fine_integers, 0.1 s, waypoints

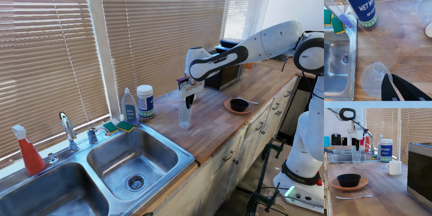R 578 -29 341, 1 7 -100, -20 -98 -7, 7. Camera 200 789 878, 49 -70 -52, -82 -57 -1
57750,-2885,34132,-30576,3061,-74,651

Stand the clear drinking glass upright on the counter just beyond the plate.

58307,-3330,35054,-30650,3100,-109,0
